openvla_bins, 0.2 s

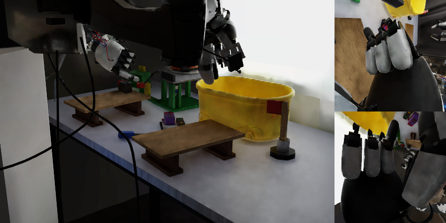R 115 -88 1020, -32 85 41, -38 29 -88, 40, tips 33 106 75, 35 42 81, 22 77 10, 38 76 -3, 52 74 -17. L -131 -134 1410, 31 72 62, 57 38 -73, 69, tips 29 -116 77, 31 -21 80, 21 -71 12, 36 -70 -1, 51 -70 -13. Camera 438, 0 -95 -30

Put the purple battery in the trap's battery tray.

128 128 128 128 128 128 122 128 128 128 128 128 128 128 128 128 128 128 128 128 128 128 140 136 111 127 140 130 207 128 128 128 128 129 128 128 128 128 128 128 128 128 128 128
